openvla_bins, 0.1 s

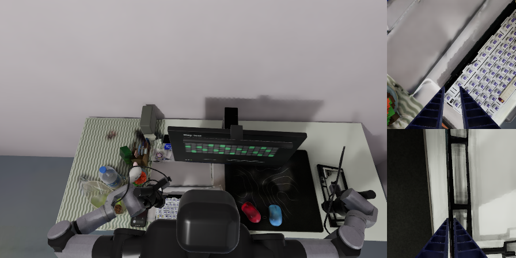R 682 405 1270, 3 29 96, 100 1 -3, 10. L -150 332 1250, 38 16 91, 63 68 -38, 27. Camera 1339, -2 -48 -88

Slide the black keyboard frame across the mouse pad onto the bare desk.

128 127 128 128 128 128 0 128 128 128 128 128 128 66
